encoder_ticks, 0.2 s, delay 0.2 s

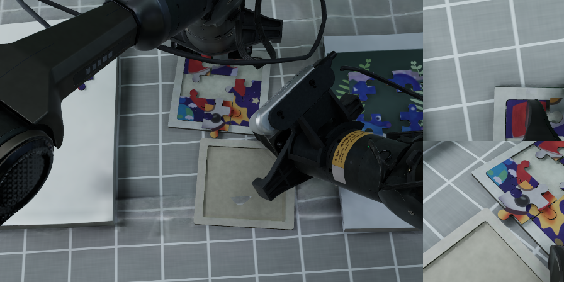R joints 37 113 -37 -17 -31 9, 319 -28 16, 54 55 -64, 71 -70 -1, 0. L joints -37 124 -99 11 51 -38, 422 26 36, 31 -3 -95, -8 -100 1, 32. Camera -25 19 711, 43 2 -90, 1 -100 -2
2464,3330,1632,1852,1698,2150,0,1627,3462,926,2176,2625,1618,32

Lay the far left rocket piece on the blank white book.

2464,3330,1632,1852,1698,2150,0,1620,3384,1072,2226,2525,1568,35
